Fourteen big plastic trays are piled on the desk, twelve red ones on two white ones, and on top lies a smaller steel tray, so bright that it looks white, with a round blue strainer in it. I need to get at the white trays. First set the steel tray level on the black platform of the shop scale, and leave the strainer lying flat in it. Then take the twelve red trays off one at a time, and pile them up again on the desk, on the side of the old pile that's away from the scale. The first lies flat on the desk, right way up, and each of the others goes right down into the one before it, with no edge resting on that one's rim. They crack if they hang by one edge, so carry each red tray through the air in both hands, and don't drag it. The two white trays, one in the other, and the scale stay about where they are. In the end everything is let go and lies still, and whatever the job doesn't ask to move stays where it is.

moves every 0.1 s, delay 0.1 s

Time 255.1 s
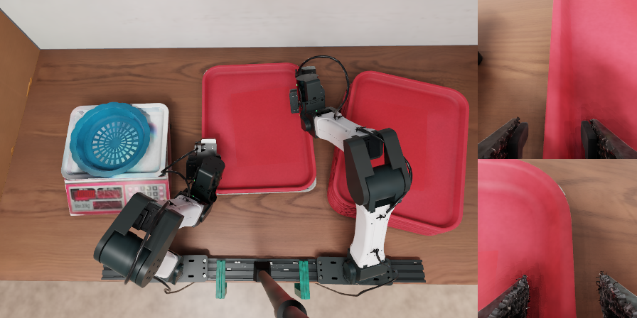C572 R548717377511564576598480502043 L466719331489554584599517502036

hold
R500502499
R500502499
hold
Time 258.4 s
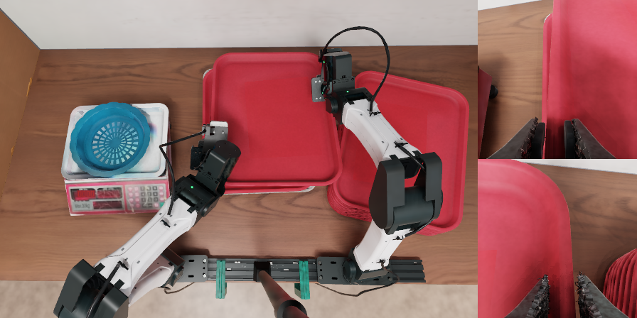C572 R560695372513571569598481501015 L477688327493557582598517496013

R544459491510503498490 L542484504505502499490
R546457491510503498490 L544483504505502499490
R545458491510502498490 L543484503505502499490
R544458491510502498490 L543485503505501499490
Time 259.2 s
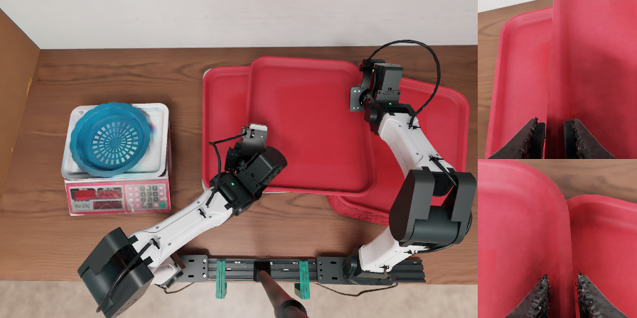C572 R587695363518572567598482493015 L501688325500557582598517488012

R545460490510502497490 L544487501505501499490
R544461490510501497490 L543487501505501499490
R543461490510501496490 L543487500505501499490
R544460489510501496490 L544487500505501499490
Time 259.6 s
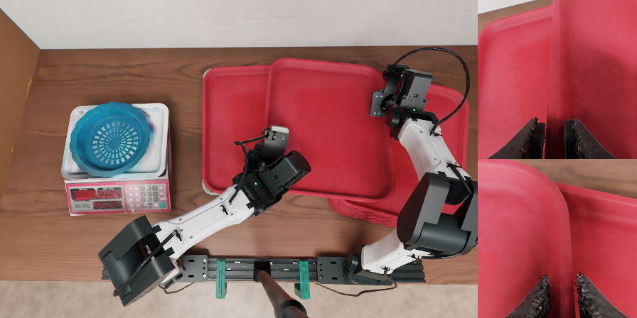C572 R601695358520572567598483489015 L513688324503557582597517484012

R544460490510501496490 L544488499505501499490
R544460489510501495490 L544489499506501498490
R543460489510501495490 L544489499506501498490
R544461489510501495490 L545489498505501499490
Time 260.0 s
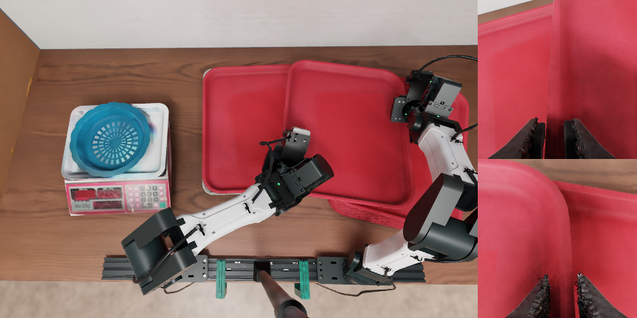C572 R615695353522572566598484485015 L525688323506557582597517480012

R544461489509501495490 L546489498505501499490
R544462490509501495490 L545490499505500498490
R542462492509501494490 L544491499506500499490
R542463494509500494490 L543492499506500499490
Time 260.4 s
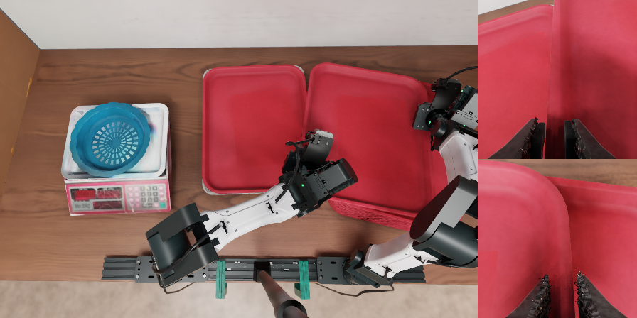C572 R630695346526571566597484479015 L539688321510558581595517476012

R543464496508500495490 L543492500506499499490
R543466497508500495490 L543493500506499499490
R543468495507500495490 L543494499506500499490
R543469494507500495490 L543496498506500499490
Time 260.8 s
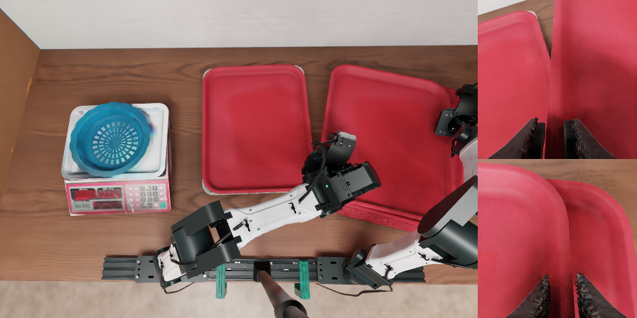C572 R643694341529570566595483475014 L551687320513558580595517472012

R543469494506500495490 L543496498506500499490
R536474496506499495490 L537501498506500499490
R528478498506498495490 L530507499506499499490
R518486501506498496490 L520515500506498499490
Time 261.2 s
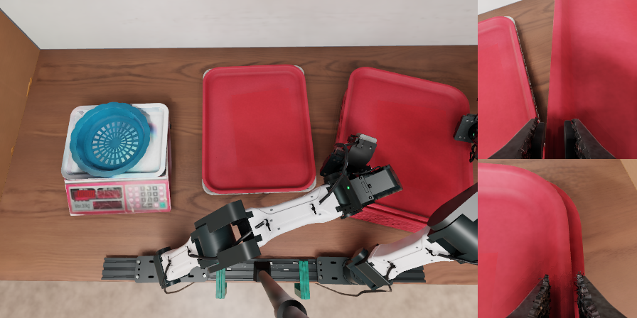C572 R655695337532569565594483471014 L563689318516558580594517469012

R513490505506497495490 L514520501506497499490
R508485506506497495490 L509515502506497500490
R504490503505497497490 L505518500505497500490
R502494501504498497490 L504521499505498501490
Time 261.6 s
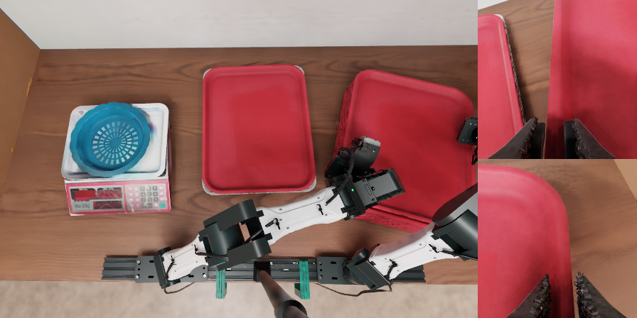C572 R659697337533567566594483471014 L566693319517557581594515469012

R502496500503498498490 L503522499504498502490
R501497500502498498490 L503520498504498502490
R501498499 L502521498503498502490
R501498498 L502519498503498503490
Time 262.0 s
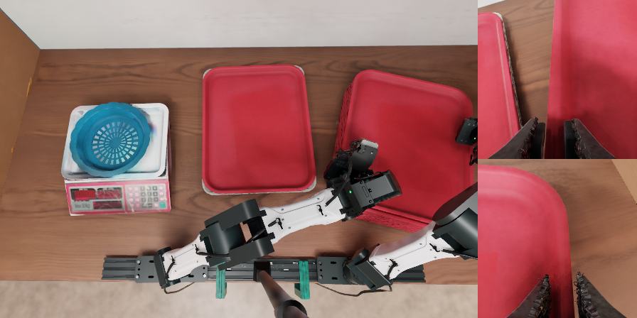C572 R659698338533565568594482471014 L566696319517555582594515470012

R501499498 L502520498502498503490
R502501498 L502522499502499503490
R502503499 L503524499502499503490
R501505499 L502526499502499503490
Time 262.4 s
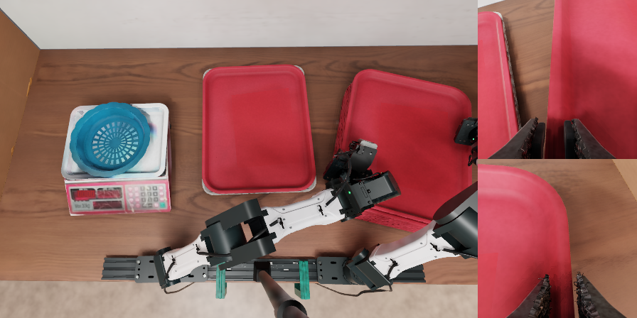C572 R659700338533564569594483471014 L566697319517554582594515471012

R500505498 L502524499502499503490
R500503498 L501522499501499503490
R500502497 L501519498501499504490
R500502497 L501518498501499504490
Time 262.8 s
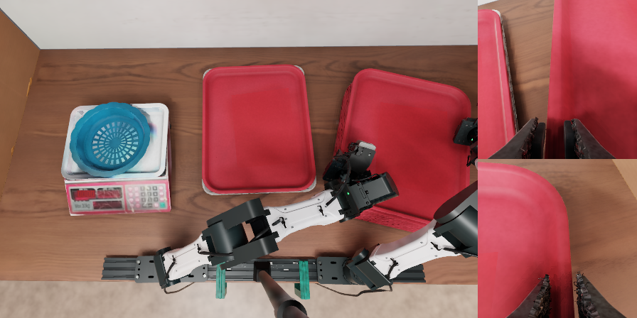C572 R659700339533564570594483471014 L567699320517554583595514471012

R500502497 L501518498501499503490
R500502497 L501518499501499503490
R500501497 L501516498501499503490
R500500497 L501513498501499503490
